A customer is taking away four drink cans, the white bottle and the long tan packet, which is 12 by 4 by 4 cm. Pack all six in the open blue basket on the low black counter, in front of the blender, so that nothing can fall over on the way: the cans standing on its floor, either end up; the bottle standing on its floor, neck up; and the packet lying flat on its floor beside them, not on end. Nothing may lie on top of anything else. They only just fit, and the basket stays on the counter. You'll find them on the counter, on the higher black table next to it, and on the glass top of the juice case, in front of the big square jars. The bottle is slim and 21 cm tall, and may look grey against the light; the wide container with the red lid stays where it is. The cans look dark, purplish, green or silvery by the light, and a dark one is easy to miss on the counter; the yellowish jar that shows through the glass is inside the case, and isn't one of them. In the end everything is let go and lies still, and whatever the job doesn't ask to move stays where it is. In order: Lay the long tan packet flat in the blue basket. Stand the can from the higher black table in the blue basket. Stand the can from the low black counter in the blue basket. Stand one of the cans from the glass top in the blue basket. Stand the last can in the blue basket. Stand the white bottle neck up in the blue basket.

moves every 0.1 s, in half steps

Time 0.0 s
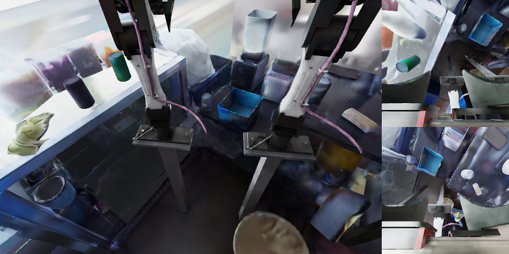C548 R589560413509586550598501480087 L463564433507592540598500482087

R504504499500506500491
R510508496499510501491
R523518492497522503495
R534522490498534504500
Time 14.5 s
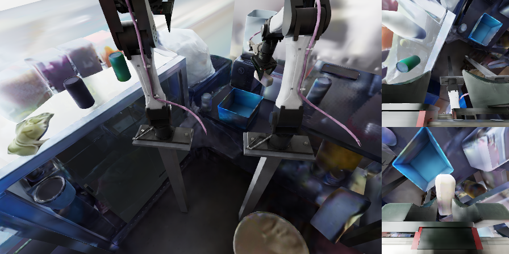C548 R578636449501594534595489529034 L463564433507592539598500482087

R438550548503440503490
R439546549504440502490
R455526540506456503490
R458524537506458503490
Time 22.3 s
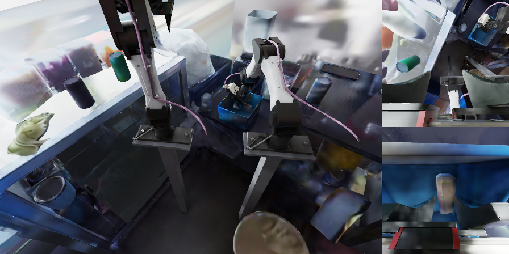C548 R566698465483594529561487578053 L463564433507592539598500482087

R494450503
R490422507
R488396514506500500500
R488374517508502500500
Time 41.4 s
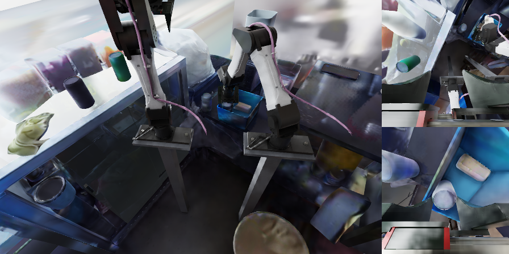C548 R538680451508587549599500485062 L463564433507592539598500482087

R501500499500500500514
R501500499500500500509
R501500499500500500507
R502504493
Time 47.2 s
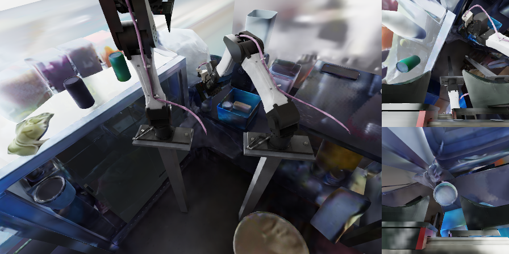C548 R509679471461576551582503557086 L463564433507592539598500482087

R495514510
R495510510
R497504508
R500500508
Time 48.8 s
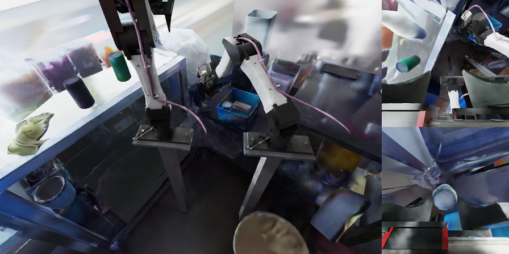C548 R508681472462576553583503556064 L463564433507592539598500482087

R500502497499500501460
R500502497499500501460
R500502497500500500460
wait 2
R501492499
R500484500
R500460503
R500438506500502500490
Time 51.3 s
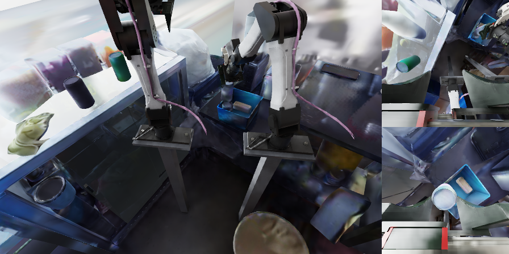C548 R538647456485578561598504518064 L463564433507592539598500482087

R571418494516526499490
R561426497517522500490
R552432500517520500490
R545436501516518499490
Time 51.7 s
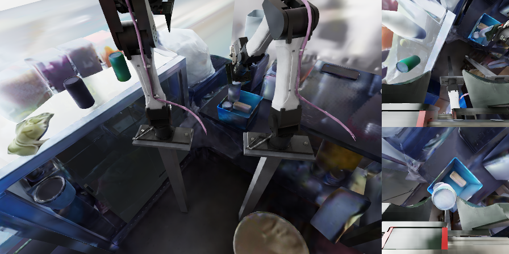C548 R547644452492578562600503508064 L463564433507592539598500482087

R538436508517516500490
R534436512518514499490
R532438511518514499490
R528440512517512500490
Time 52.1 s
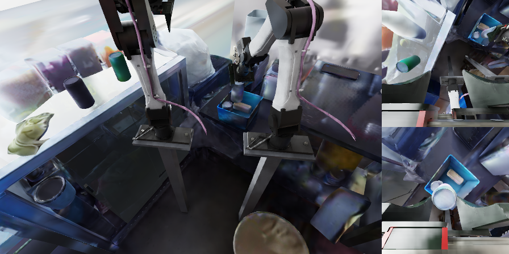C548 R550644450496578562600502504064 L463564433507592539598500482087

R528440515517512500490
R526438516518512499490
R529440514518512499490
R525442515518510499490
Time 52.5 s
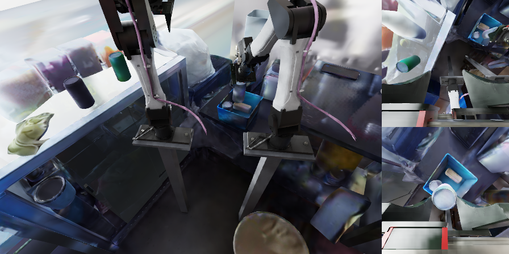C548 R552643449498578563600502500064 L463564433507592539598500482087

R521442519517508500490
R516442520517508500490
R513442523518506499490
R513442523518506499490
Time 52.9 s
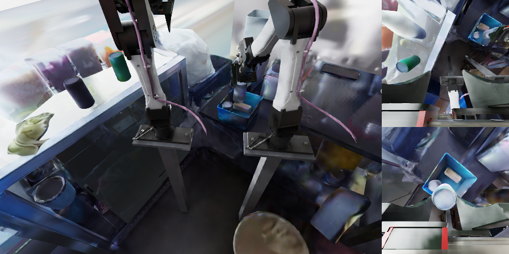C548 R553643449499578563600502499064 L463564433507592539598500482087

R515442522518506499490
R511446520516504499490
R508462514511504500490
R504482507
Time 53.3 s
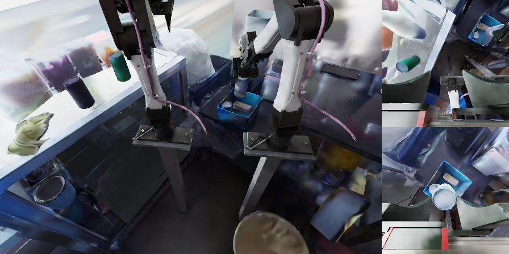C548 R554636451500573568600502497064 L463564433507592539598500482087

R500496503
hold
hold
R501516504499500499490
R504534504499500496490
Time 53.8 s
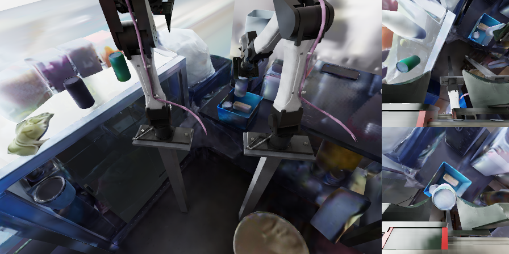C548 R554635452501572570600502497064 L463564433507592539598500482087

R504562504495500494490
R507598496486500494490
R508624485479498492490
R506624483480498494490
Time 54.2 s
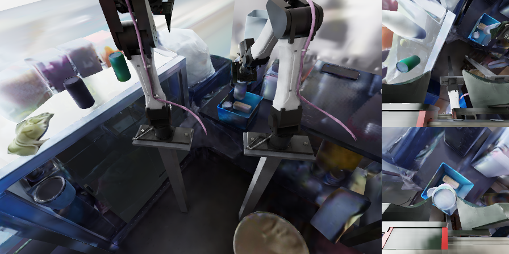C548 R555645455502572569600501496064 L463564433507592539598500482087

R506614486486498494490
R506612483487498495490
R508616479487498495490
R509618475486498494490
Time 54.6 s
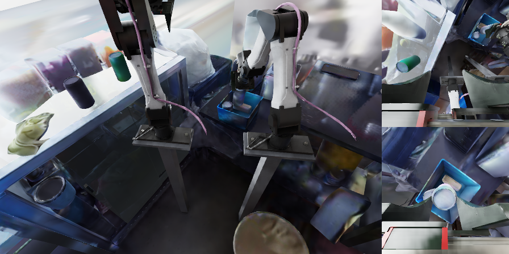C548 R555658456502572570600501495064 L463564433507592539598500482087

R506612480486498494490
R503602489486498497490
R502580514487496498490
R500556541492496500490
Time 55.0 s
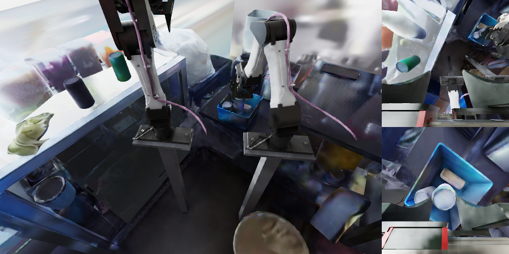C548 R556672455504576565600500495064 L463564433507592539598500482087

R504536554
R506532547497494500490
R489536529494494500490
R474540516492494500490
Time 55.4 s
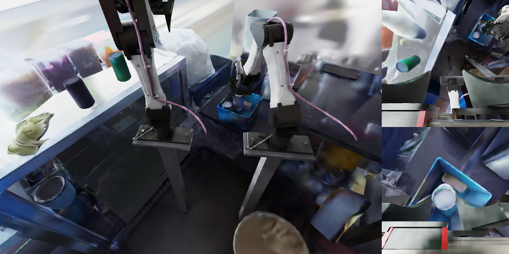C548 R557673464504575566600500494064 L463564433507592539598500482087

R471536508494494500490
R471530513494494500490
R471528516497494500490
R473528515
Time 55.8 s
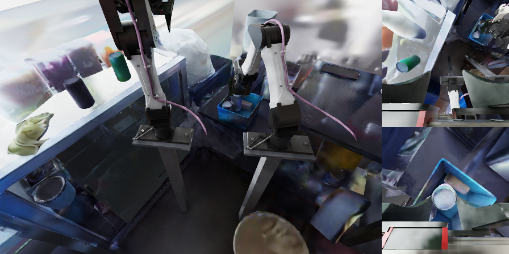C548 R554674466503576565600500495064 L463564433507592539598500482087

R477530513
R481530515
R485530517
R488528511
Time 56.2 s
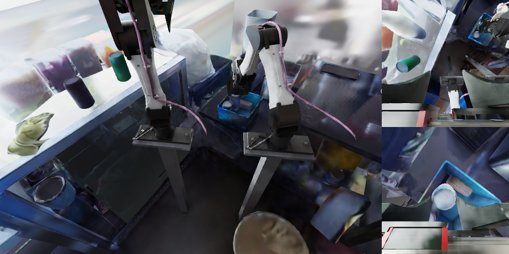C548 R552676468502576565600501495064 L463564433507592539598500482087

R490530510
R490534507
R490532507
R491528503
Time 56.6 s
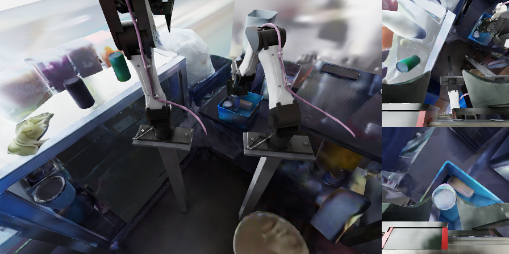C548 R552677468502576565600501495064 L463564433507592539598500482087

R491524503
R491522503
R491522503
R491522503
R494520500
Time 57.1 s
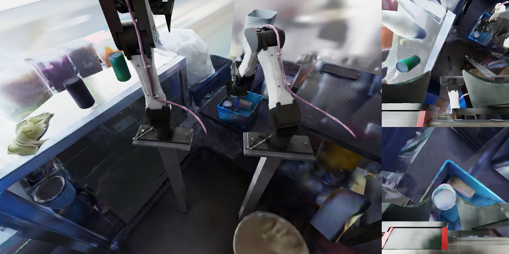C548 R552679469502576565600501496064 L463564433507592539598500482087

R494512500
R497506500
R497504500
R499502499
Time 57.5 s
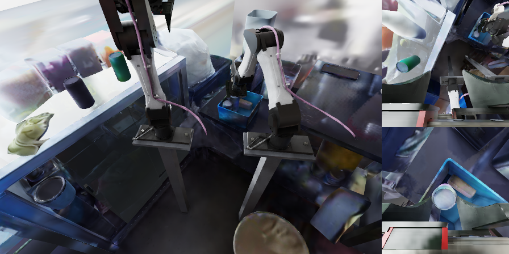C548 R551680469503576564600500496064 L463564433507592539598500482087

R499502499
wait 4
R499502499499500501514 L492500497500496500500
R499502499499500501507 L483502491500492500500
R499502499499500501505 L464502482500482500500
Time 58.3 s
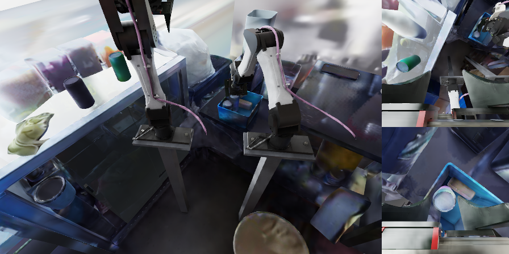C548 R551679471503575566600500496072 L462564433506592539599500484087

R499510484 L447504470500474500500
R500506483 L433504461500466500500
R500500483 L428504456500462500500
R499480487 L426508454500458500500
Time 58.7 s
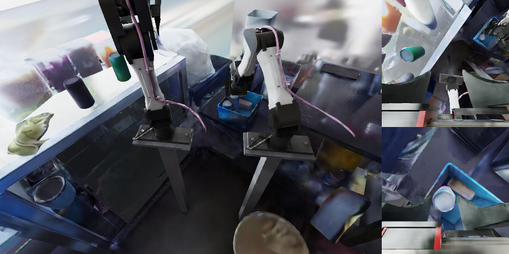C548 R551679470503576565600500496070 L451565427499592539600500502087

R499460493 L426510454500458500500
R499428499 L428512456500458500500
R498396507504500502500 L429510457501460501500
R498410507 L451508469501472501500
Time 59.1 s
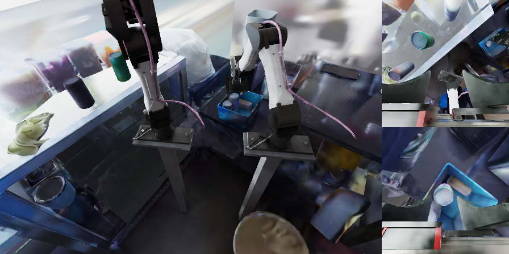C548 R551671471503577563600500496070 L439567420490592537597501524087

R507416493501502501500 L458506473501474501500
R515428472493502501500 L457506472501474501500
R519424465490502501500 L454508469501472501500
R522410471 L454508469503472500500
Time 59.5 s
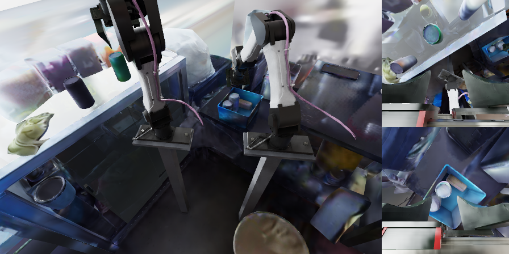C548 R552659468503580560600499496070 L431568416484592536593502537087

R528406471497504503500 L454506469503472500500
R535410464494504503500 L454506469503472500500
R529438473496504504500 L469506479501480501500
R529440470497504503500 L470506476501480501500
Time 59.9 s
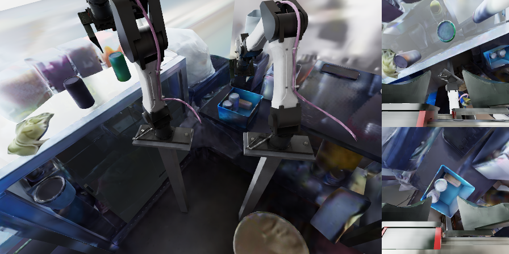C548 R555646465504581559600499494070 L424568412479592533587502549087

R529440458493502504500 L464506474501478501500
R535426453491502503500 L456506468503474500500
R529438470 L470506476503480500500
R528436471500502503500 L468506478503482500500
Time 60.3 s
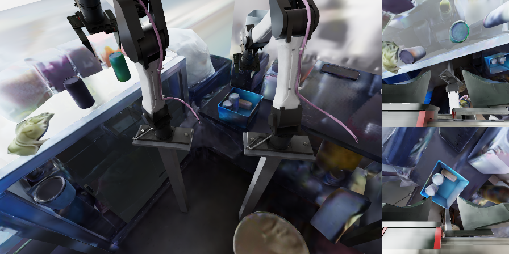C548 R559637460505583556600499493070 L418569408475592531581502559087

R529436461496502504500 L464508476501478501500
R534424454496504504500 L456510470501474501500
R526436472 L471510478500482500500
R525432474503502503500 L468512478501480499500
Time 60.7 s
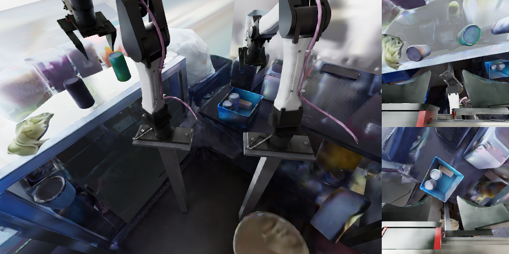C548 R563628455505585553600499491070 L412569404470591530574503567087

R526434464497502503500 L463514475501478499500
R535420461 L454516469500474497500
R526426484506502503500 L467516479500482497500
R524420485508502503500 L465516481500480497500
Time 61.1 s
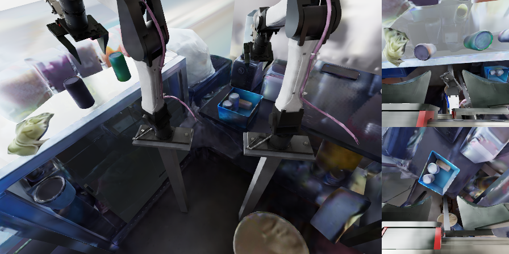C548 R567619448506587550599499490070 L406570400466590527567503575087

R525422474504502504500 L461516476501478499500
R532414464 L454518469501472499500
R525426482507502504500 L468518478500480497500
R523424481508502503500 L470520476500478494500
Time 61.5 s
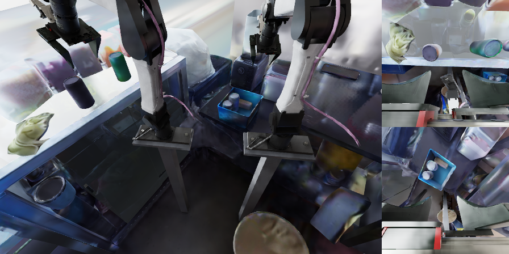C548 R571609443506587549599500488070 L400571396463590524558502581087

R524426470 L463522475502476496500
R531416460503504503500 L454524469503472497500
R523428478507502502500 L468520478502478496500
R522426479508502503500 L472522479502478496500
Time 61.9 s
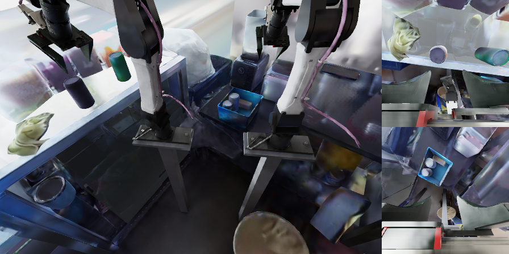C548 R574600438507588548599500487070 L394573392460589521549501587087

R524428467 L467522479503478497500
R529418458503504503500 L463524475503474497500
R522430474508502503500 L475524479500480494500
R519430474510502502500 L483522485500484494500
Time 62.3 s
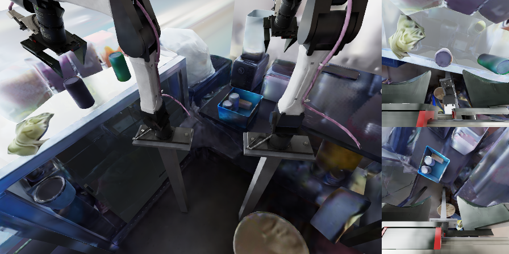C548 R578590433507588547599500485070 L390575390459589518540500592087

R521432461506502503500 L485518487500486497500
R527422453506502503500 L482518487500486497500
R521434469508502500500 L486518488500488497500
R519434468510500502500 L492516491500490497500
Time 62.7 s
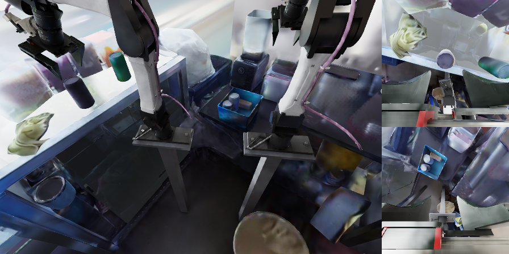C548 R582581427508588547599500483070 L388576389458589516536500593087

R520434460506502503500 L495514494500494497500
R525428451504502502500 L496512493500494497500
R518438467508502500500 L496510493500494497500
R514444471510500499500 L496510496
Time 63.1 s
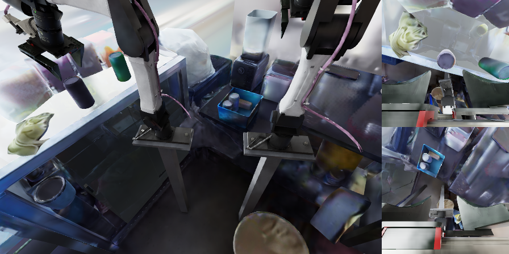C548 R585572421509587548598500481070 L388576388458589516535500594087

R511454468507500502500 L497510497
R512456466 L497508497
R511458471507502502500 L499504499
R508462476507500502500
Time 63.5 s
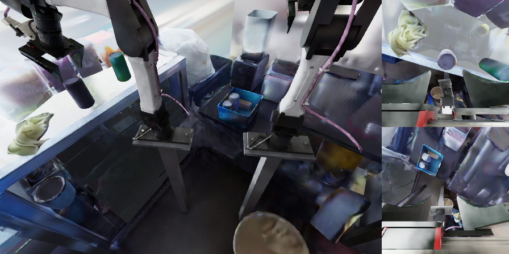C548 R587566418510587548598500480070 L387577388458590515533499594087

R505470479
R503476480
R503478480
R503478480
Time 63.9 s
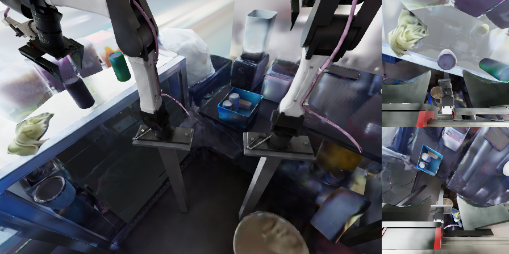C548 R588563416510587549598500481070 L387577388459590515533499594087

R503478480504502502500
R502480482
R500486486
R500488489
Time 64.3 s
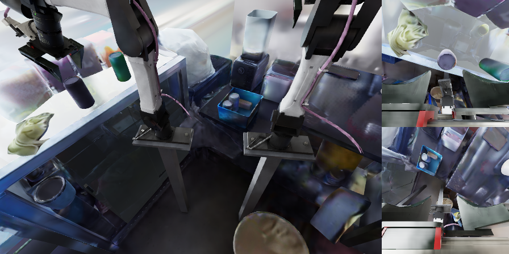C548 R589561415510586550598500480070 L387577388459590515533499594087

R499492490
R497492489
R497492489
R499492490
R499492493
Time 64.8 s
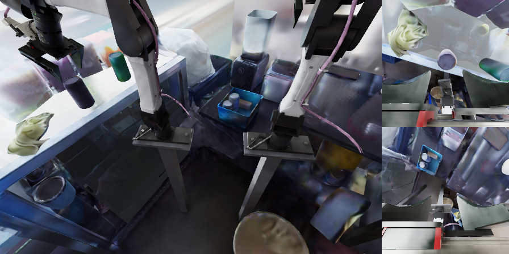C548 R589561414510586550598501480070 L387577388459590515533499594087

R497494494
R499496496
R499500499
hold
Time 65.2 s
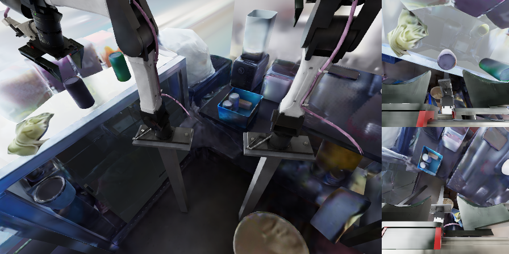C548 R589560413509586551598501480070 L387577388459590515533499594087

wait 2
L499512501
L496526504498502504500
L494542505
L503550500
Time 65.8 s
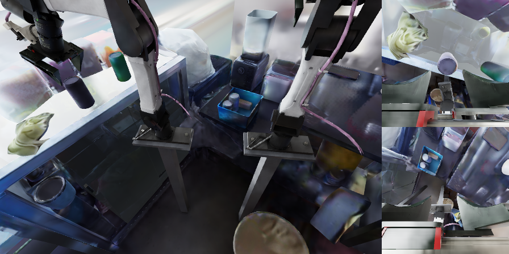C548 R589560413509586551598501480070 L384581388457589515532500595087

L503540500
L504532502
L507522499
L508520500
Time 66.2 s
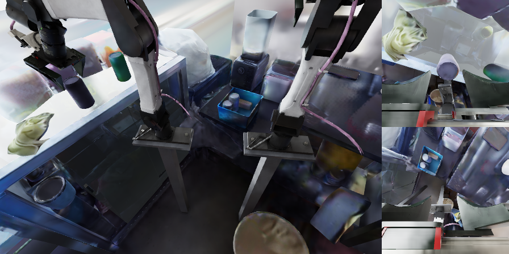C548 R589560413509586551598501480070 L383586389457589514532500595087

L506518500
L506520500
L506524500
L506524500
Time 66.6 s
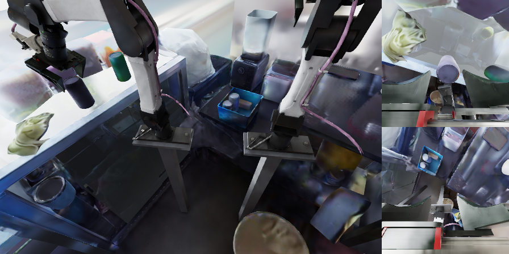C548 R589560413509586551598501480070 L382588389456589515532500595087

L508520500
L510516499
L510512499
L510510499
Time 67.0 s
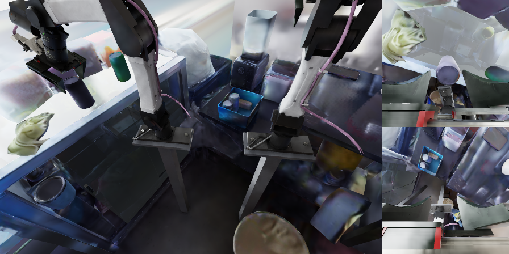C548 R589560413509586551598501480070 L382589389456589515532500595087

L508510500
L510510499
L508506500
L506500500
